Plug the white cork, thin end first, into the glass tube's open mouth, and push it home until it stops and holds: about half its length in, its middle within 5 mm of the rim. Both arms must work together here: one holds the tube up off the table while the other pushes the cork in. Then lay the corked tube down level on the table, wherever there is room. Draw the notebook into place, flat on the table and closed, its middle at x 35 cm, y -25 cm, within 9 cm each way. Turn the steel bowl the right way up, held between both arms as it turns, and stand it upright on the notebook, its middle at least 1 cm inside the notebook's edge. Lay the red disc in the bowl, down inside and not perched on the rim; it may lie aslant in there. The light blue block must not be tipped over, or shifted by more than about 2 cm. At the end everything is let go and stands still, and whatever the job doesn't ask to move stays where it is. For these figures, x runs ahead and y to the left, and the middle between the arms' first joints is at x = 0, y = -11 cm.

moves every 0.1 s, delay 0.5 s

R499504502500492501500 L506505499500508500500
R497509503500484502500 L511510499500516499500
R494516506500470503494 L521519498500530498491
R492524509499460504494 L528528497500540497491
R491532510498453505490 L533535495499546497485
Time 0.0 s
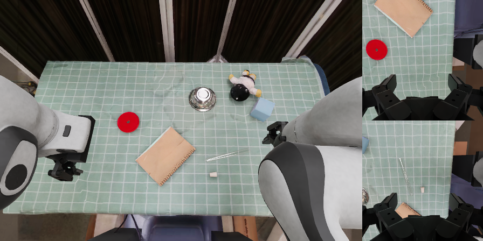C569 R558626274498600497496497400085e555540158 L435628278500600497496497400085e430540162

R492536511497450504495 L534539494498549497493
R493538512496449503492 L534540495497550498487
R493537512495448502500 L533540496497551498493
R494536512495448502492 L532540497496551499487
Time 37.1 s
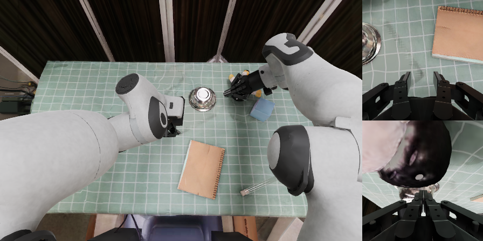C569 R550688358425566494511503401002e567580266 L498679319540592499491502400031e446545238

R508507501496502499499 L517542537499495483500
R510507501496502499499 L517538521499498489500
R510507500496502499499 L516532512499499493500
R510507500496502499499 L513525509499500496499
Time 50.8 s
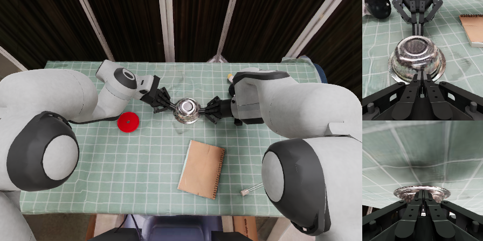C569 R523696341424563517478501402002e557565257 L493695345575564484479500402001e431574268

R494506501 L508510511
R490506501 L513510509
R486506501 L517510508
R484506501 L520510507
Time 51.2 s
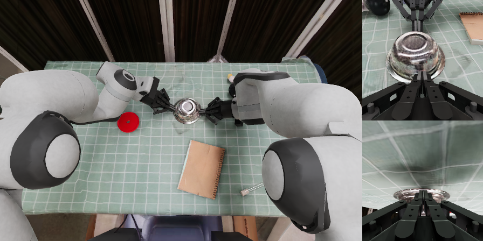C569 R523697340424563517478500402002e557565258 L492697344575564483479499402001e431575269

R481506501 L522510506
R479507501 L525511505
R476507501 L528511503
R474507501 L530511502
R472507501 L532511502
R472507500 L531511502
R472507500 L531511501
R472507499 L531511501
R472507499 L531511501
R472507499 L531511501
R472507499 L531511501
R472507499 L531511501
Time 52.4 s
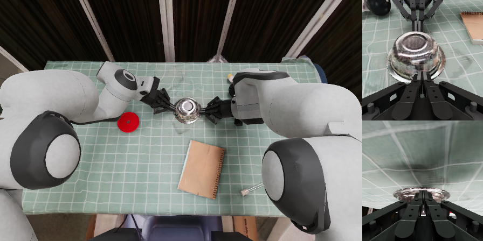C569 R523697341424563517478501402002e557565258 L492697345575564484479499402001e431575269

R472507499 L531511501
R472500499 L531504500
R472494499 L531497500
R472485498 L531488499
R472476497 L530479498
R471465495 L530467496499501497499
R471457492 L529459494499502497499
R471449489497498501499 L529452490498502497499
R472444486496498501499 L529448487497503497499
R472442483490497502499 L529446483492502497499
R473441480485497503499 L529446480487502498499
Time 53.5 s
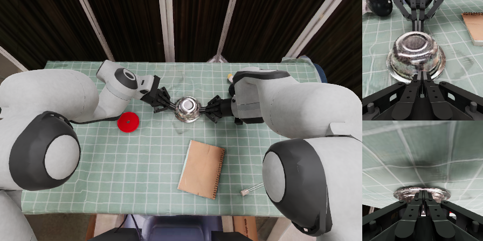C569 R523695342425563519477502403002e557564257 L493695346574565485480500402001e431574268

R474443476477496505499 L529449477479502499499
R475445475472496506499 L530452475474501500499
R477451475468496507499 L531458475470501501499
R479455478467497507499 L532463478469500501499
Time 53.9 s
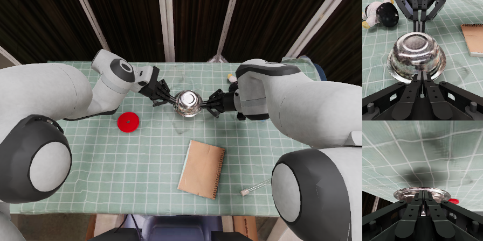C569 R524683343425563520476502403002e557557251 L493682348574566486481500402001e431567264

R481460480467497507499 L533468480469500501499
R483464481467497506499 L533472480469500501499
R484468481466496505499 L534477480469500501499
R484473482466496504499 L534480481469500501499
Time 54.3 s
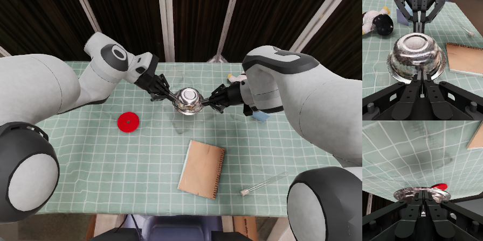C569 R524668338422562506478482404002e558551245 L493666342572564473483479404001e431561259

R485478483466496504499 L534484482469500500499
R486481483466496504499 L533486483469499500499
R487484482465495503499 L534487484469498499499
R489486480465495503499 L534486485469497498499
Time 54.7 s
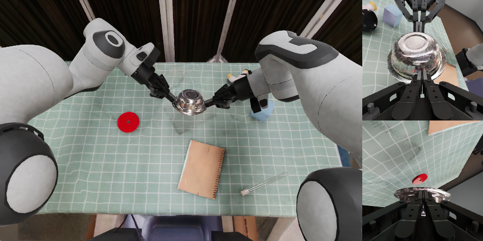C569 R524656330417554485483451414002e560551244 L494654334570557456488448415001e431561259

R490487478466494502499 L535485487469496497499
R492488476466494502499 L535483488469495497499
R492489475466493501499 L534484489469494496499
R493489474465493501499 L533484489469493496499
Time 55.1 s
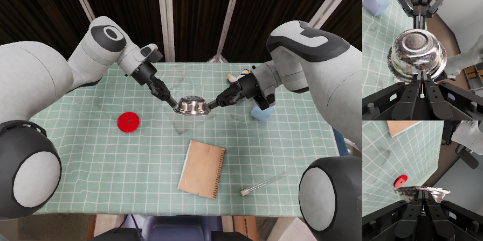C569 R525648324415542470489428431002e563553247 L495648326567546442493426433001e431562260

R492490473465493501499 L532486488469492496499
R492491473465493502499 L531487487469491496499
R491492474466494502499 L529488487468491496499
R490492475466494502499 L528489487468490496499
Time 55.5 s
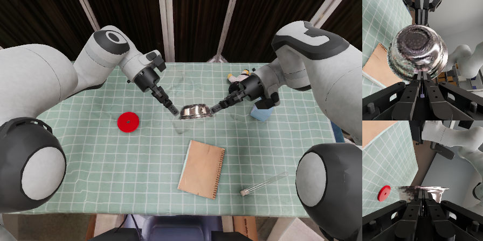C569 R527642317413522455496408462002e566559252 L497643315565527430501407464001e431565262

R489492476465495501499 L527489487468490496499
R489492476465496501499 L526490487468490496499
R488492476464497501499 L525490487468491497499
R488492476464498501499 L524490487468491497499
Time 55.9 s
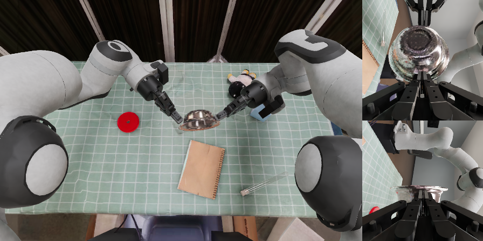C569 R530638309415503447500400494002e569563255 L500638307567507426506400496001e431566263

R488493477464498501499 L524491488468491497499
R488494477464498501499 L523491489468490498499
R488495478464498500499 L523492491469490498499
R487496479464498500499 L522492492469490499499
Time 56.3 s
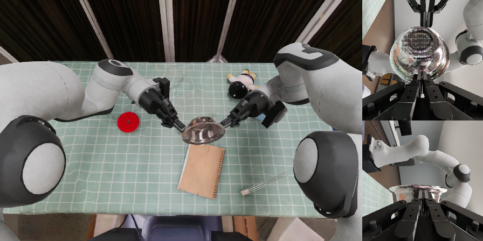C569 R532635301418484444502403526002e571567257 L502636299570485430508405529001e430566263

R487498480464498499499 L521492494469491499499
R486498481464498499499 L521492495469491500499
R486498483464498499499 L520494496469491500499
R485499484464498499499 L520495497469492501499
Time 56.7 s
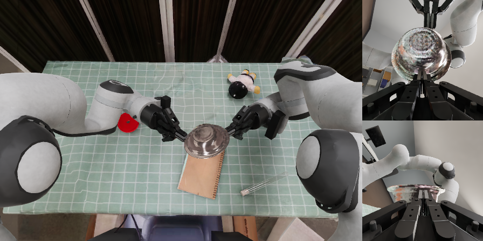C569 R534633295420464451503417556002e573568258 L504634291573465441509420559001e429566263

R485499486464498498499 L518496499469492502499
R486499487465497498499 L517497501469493502499
R487498489466497498499 L514498503470494502499
R487497491467498498499 L512498505471494502499
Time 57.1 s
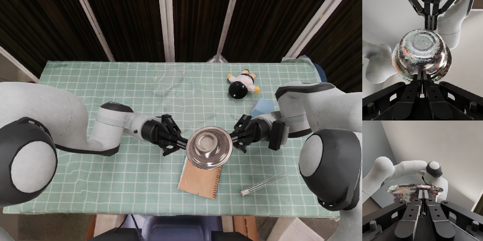C569 R535632290422450463504437578002e574569258 L505632286574450456507440580001e427566263

R487496493473498498499 L511499508477495502499
R487494494478498498499 L509499509483495502499
R487493495486498497499 L509499510491495502499
R487494497491498497499 L509500511496495503499
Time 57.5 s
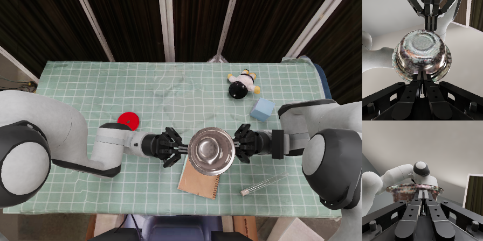C569 R536632286423439483503470595002e576569258 L506631283576438479506474596001e426564262

R487495497494498497499 L510500512498495503499
R487496498495498496499 L510501513499495503499
R487497498496498496499 L510501513500495502499
R487498498496498496499 L510502513500495502499
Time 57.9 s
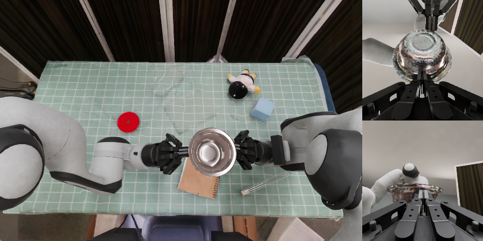C569 R536632285424435498503494600002e576568257 L506631281576435494505498600001e425563260

R487498498496498496499 L510502513500495502499
R487499498496498497499 L510502513500495502499
R487499498496498497499 L510502513500495502499
R487499498496498497499 L510502513500495502499
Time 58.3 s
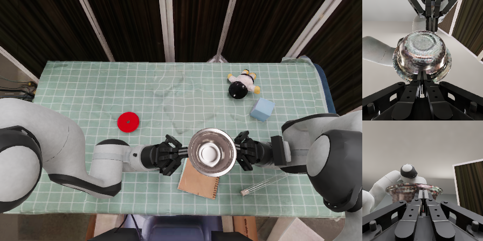C569 R536631285424435500502497600002e576567256 L506630281576436496505500600001e424562260

R487499497496498497499 L510502511500496502499
R487499497496498497499 L509502510500496502499
R486499497496498497499 L509502510501496502499
R488509497496498490499 L507513511501496509499
R489519497496498482499 L506524511501496517499
R488532495496498474499 L507535509501497524499
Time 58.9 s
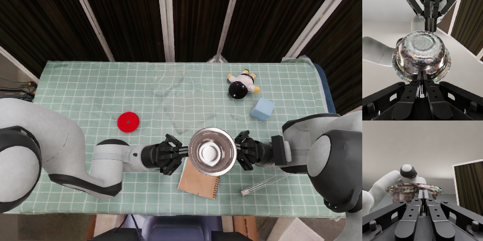C569 R536631285424435500503496600002e576567256 L507630282576436497504501600001e424562260

R486538491496497470499 L506540506501497528499
R485540486497496468499 L505541503501498530499
R486541481497495467499 L504541499501498530499
R488541479497495467499 L504540497501498530499
R490541478496495467499 L503539496502498530499
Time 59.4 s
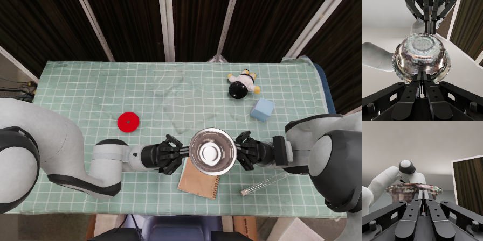C569 R537635286420441502504497600002e576566255 L507635282582442498503501600001e424561259

R491540478496495468499 L505539496502498530499
R491540477496496468499 L505538497502499530499
R491540477496496468499 L506538498502499529499
R491541477496496469499 L506538499502499529499
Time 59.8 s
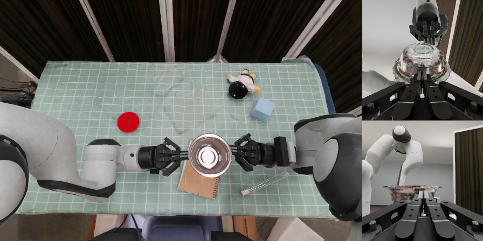C569 R537648286406467504505497600002e575561252 L508649282595469498503502600001e426555253

R490540478496496469499 L507538500501499528499
R490540479496496470499 L508538501501499528499
R490539481496497475499 L509538503501499522499
R490539484496498480499 L510538505502499517499
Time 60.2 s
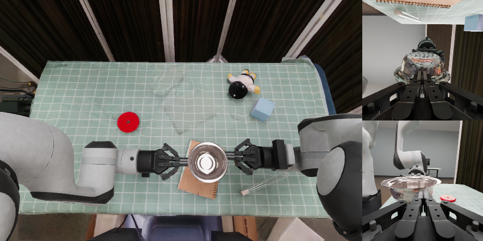C569 R538663284400498505505497600002e571555247 L507663279600501498502502600001e430549246

R490533486496499488499 L510531507502499509499
R490528489497500493499 L510527509501499503499
R493523492497501497499 L508524510
R497522494 L506523512502499498499
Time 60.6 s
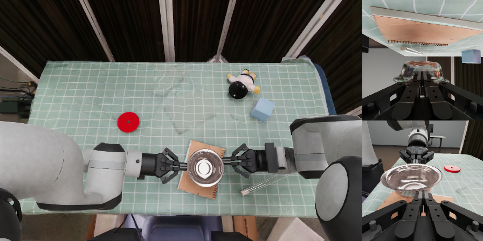C569 R538676282403526504503497600002e566550243 L506676277596529497502502600001e435545240

R500522495 L504524515502499497499
R502522497 L502524517503498497499
R502518500 L502520518503498497499
R502514502 L503516517503498498499
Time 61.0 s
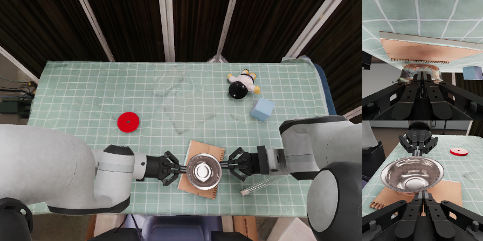C569 R538685280409541501501498600002e563550242 L505685275590544497502502600001e438545240

R501510502 L503513517503498498499
R501508502 L503510516503498498499
R500507501 L503510516503498498499
R500507501 L503510516503498498499
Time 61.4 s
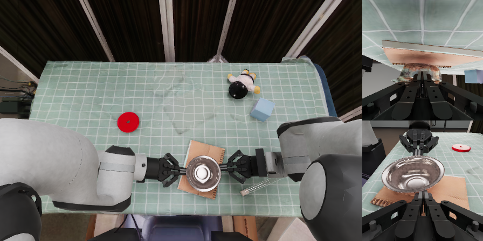C569 R538689278409541501501500600002e562552245 L505688274590544496503503600001e438547243

R500507501 L503510516503498498499
R500507501 L503510516503498498499
R500507501 L503510515503498498499
R500506501 L503510512502499498499
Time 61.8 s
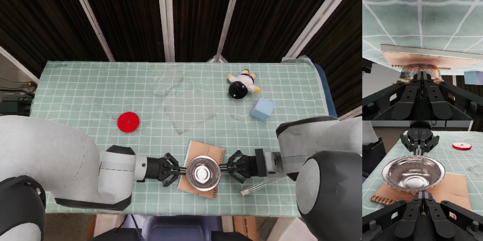C569 R539691278409542501501500600002e562553247 L505690275590544496503503600001e438548245

R500505500 L502510507
R500504500 L502508504
R500502500 L501506502
L501504502
L501504502
L501504501
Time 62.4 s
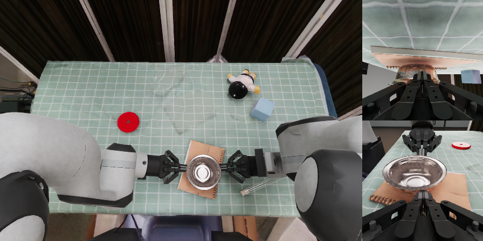C569 R539691278409542501502500600002e562554247 L506690278590544498502501600001e438549246

L501504501
L501504501
L501504501
L501504501
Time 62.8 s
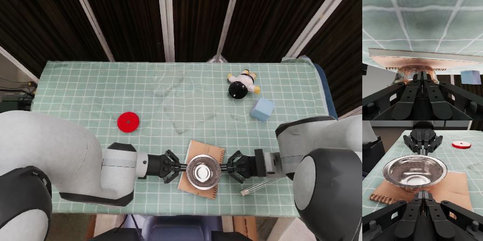C569 R539692278409542501502500600002e562554248 L506691278590544498502501600001e438550248

L501504501
L501503501
L500502501
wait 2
L500498501
L500498501
L500498500
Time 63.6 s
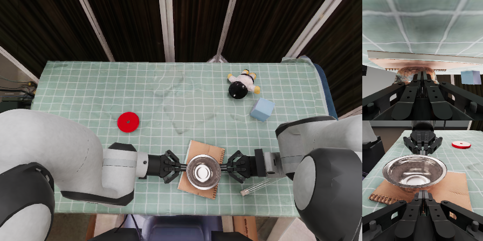C569 R539692278409542501502500600002e562554248 L506692278590543498502501600001e438551249

L500498500
L500498500
R508501500 L493498500
R515501500 L486499500
R524500500 L477498499
R530499500 L470497496
R533496498 L467496492
R535493495499497502499 L466494490
R525482494499497503499 L475483488
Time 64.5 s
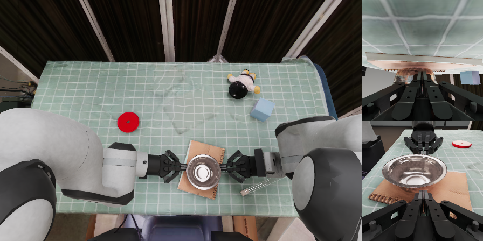C569 R539692278409542501501500600002e562554248 L506693279591542499501501600001e438552249

R515472494499497503499 L485473488
R496464497499486497499 L485461495500505505499
R481456500500475491499 L479452502499508510499
R463460509501465484514 L460457518499511516514
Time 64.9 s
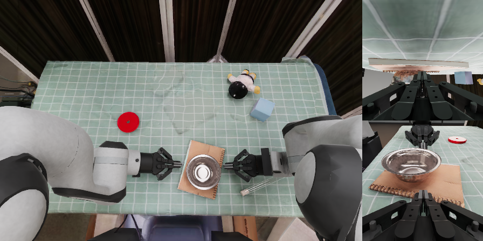C569 R545693280411545504504500600002e563555248 L499693282591542501499500600001e435552250

R450470516504459479500 L443467533500512522507
R443481518507456477509 L433478545502512525517
R444490517509455477500 L430488552502512525505
R450496516512456478504 L432494554503512525520
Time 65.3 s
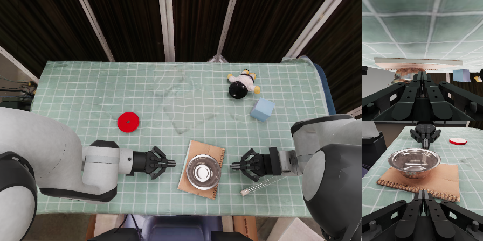C569 R551691279410544501501499600002e565554248 L493691282591541501499499600001e432551249

R456498518514457479507 L433498555503512525511
R459498520516458481514 L434500557503513525520
R460497523518459483506e466501490 L435503558504513525510
R459497525520459486513e466502489 L435505561505512524520
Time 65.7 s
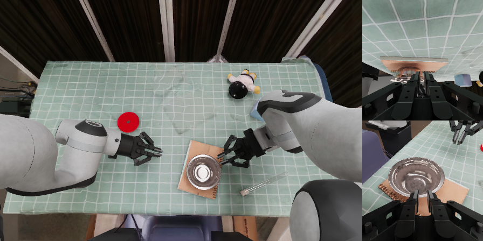C569 R535682285427561468458497591013e554547239 L477682293581558490513499599013e431544238

R459498527521458487507 L435506562505512524511
R459500528522457490513 L436506562506512524520
R459501530523456493508 L437505563507512524510
R459502532523456496514 L449513555507510522510
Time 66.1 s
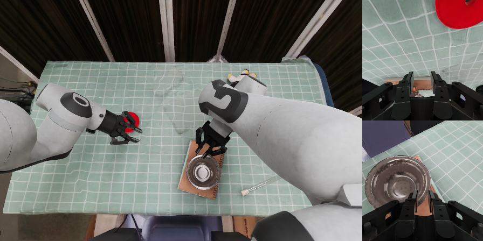C569 R517682290460578452421497561021e542547236 L456680310564575484527498596034e429545240

R458501533524456499507 L461521546506509519500
R457500533524456502513 L479527531505507516500
R456499533523456504507 L491529520505506514500
R454499533522456506514 L498523512504504511500
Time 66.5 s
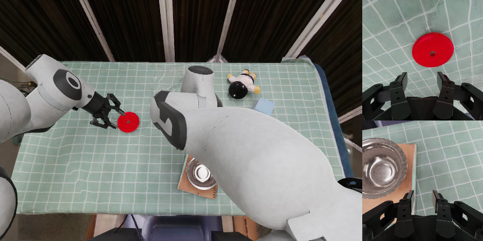C569 R502681296486590459404498527032e533547233 L438681324547587482538498592050e427549246

R453499533521456508508 L501516508503503508500
R456508532520457511508 L501509506502502506500
R460516531518459512500 L500506506502502505500
R472524526515465512500 L498500506503501504500
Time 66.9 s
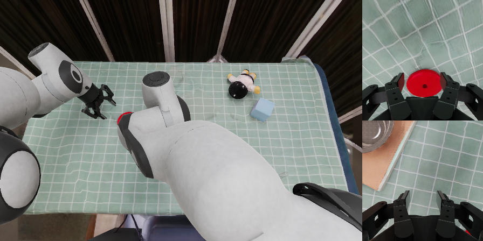C569 R484683305501598483403497476048e525549230 L425689338529595485548499588060e428556254

R481527522511471511500 L498496507503501504500
R490523518507481508500 L499493508503501504500
R494517515504489506500 L500491508503501504500
R494511514502495504500 L500491508503501504500
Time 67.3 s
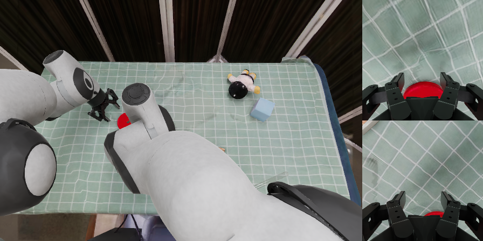C569 R470683311495600501421497439059e522550230 L426697338525596485550501587060e429560258

R492508513502498504500 L500491507503501504500
R493502512502499503500 L500491507503501503500
R494498511502500503500 L500491507502501503500
R496495510501500503500 L500491507502501503500
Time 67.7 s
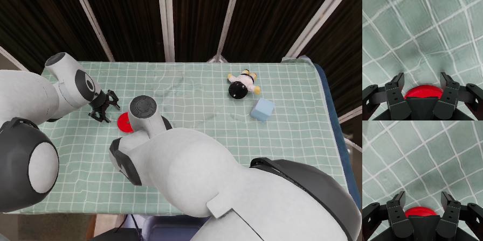C569 R462693315483598510446500416060e521556238 L425699338524596485550501587060e430561259

R497492510 L500491507502501503500
R498492509 L500491507502501503500
R498492509 L500491507502501503500
R498492509 L500492506502501503500
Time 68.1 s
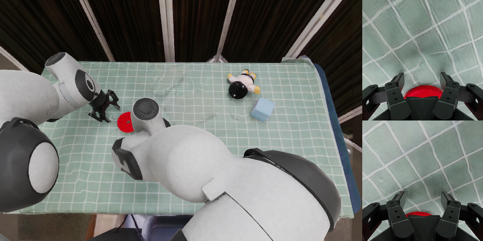C569 R461698317481598511449500414060e520560242 L425699338524596485550501587060e430561259

R498492509 L500493504502501503500
R498492509 L499494501
R499492508 L499495499
R499493508 L498495498
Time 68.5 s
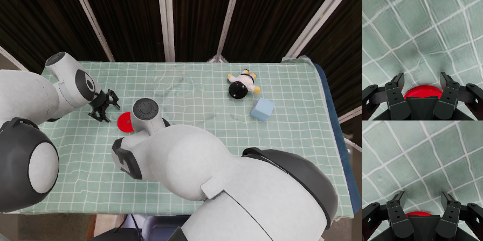C569 R461699317481598511449500414060e520561242 L425699338524596486550501587060e430561259

R499493507 L498495498
R499494506 L499495498
R499494505 L501495498
R499495505 L502495497
